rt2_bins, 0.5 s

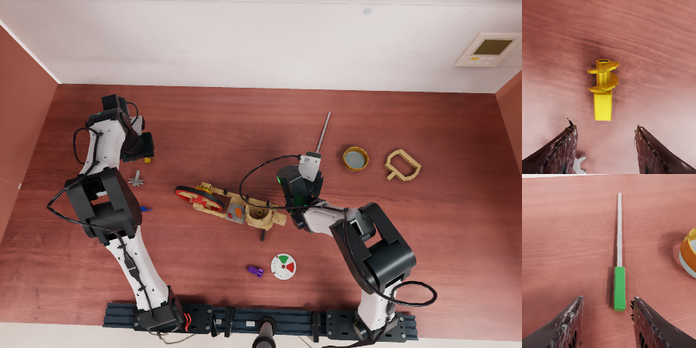R 434 -109 52, 82 -25 -51, -25 -97 6, 37. L 458 402 54, 13 3 -99, 23 -97 1, 43. Camera 47 17 934, 38 2 -93, 4 -100 -1

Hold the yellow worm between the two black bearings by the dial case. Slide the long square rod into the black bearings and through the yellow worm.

0 129 128 123 136 124 124 150 128 128 128 128 128 128 136
